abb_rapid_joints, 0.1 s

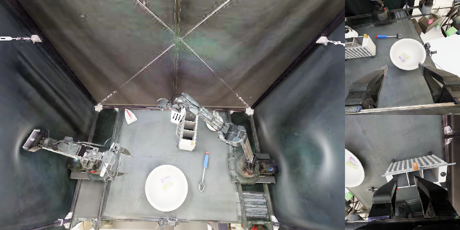R joints -29 32 -54 5 108 -9, 226 -18 266, -5 9 -99, 95 -32 -8, 33. L joints -13 -54 39 4 51 -3, -47 214 340, -16 -80 -57, -98 20 -1, 69. Camera -166 17 1135, 44 0 -90, 2 -100 1
T_ROB_R: MoveAbsJ [-28.6,32.3,-53.8,5.5,108.5,-8.8], vmax, fine, tool0;
T_ROB_R: g_MoveTo 33.4;
T_ROB_L: MoveAbsJ [-12.6,-53.7,38.9,3.6,50.9,-3.1], vmax, fine, tool0;
T_ROB_L: g_MoveTo 69.5;

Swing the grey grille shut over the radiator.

T_ROB_R: MoveAbsJ [-29.1,34.1,-59.3,4.4,110.0,-13.7], vmax, fine, tool0;
T_ROB_R: g_MoveTo 34.5;
T_ROB_L: g_MoveTo 70.2;
